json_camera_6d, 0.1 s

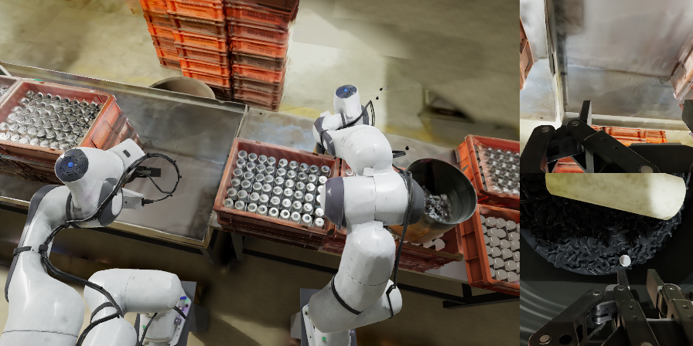R 385 -127 1228, 30 42 86, 4 -90 43, 24. L -376 -3 918, 2 4 100, -100 -7 3, 88. Camera 1192, 1 -49 -87
{"right": {"position": [0.385, -0.127, 1.228], "rotation": [-0.954, 0.097, 0.284, 0.038, -0.900, 0.434], "gripper": 0.024}, "left": {"position": [-0.376, -0.003, 0.918], "rotation": [-0.066, 0.997, -0.037, -0.998, -0.065, 0.026], "gripper": 0.088}}

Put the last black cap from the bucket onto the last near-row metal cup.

{"right": {"position": [0.384, -0.124, 1.226], "rotation": [-0.955, 0.096, 0.282, 0.039, -0.898, 0.438], "gripper": 0.024}, "left": {"position": [-0.376, -0.003, 0.918], "rotation": [-0.066, 0.997, -0.037, -0.998, -0.065, 0.026], "gripper": 0.088}}
